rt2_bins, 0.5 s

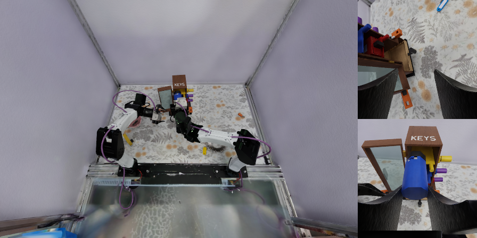R 329 20 277, 99 11 -1, 11 -99 0, 46. L 323 114 164, 6 -91 -42, -85 17 -50, 69. Camera -173 -1 957, 51 2 -86, 1 -100 -2

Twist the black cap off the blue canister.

0 128 127 129 127 128 127 255 128 128 128 128 128 128 56
